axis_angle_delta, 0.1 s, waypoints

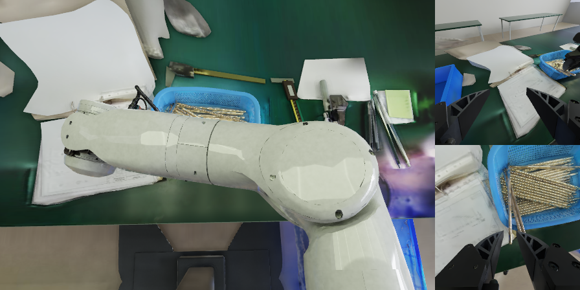R 400 86 121, 16 -5 -99, -29 -96 1, 25. L 365 412 229, 76 -31 -57, -39 -92 -4, 80. Camera 242 -78 769, 26 -1 -96, -2 -100 0

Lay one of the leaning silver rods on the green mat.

right position: -0.3 0.0 -1.0; rotation: 0.67 -0.64 0.39 0.1; gripper: 1.8
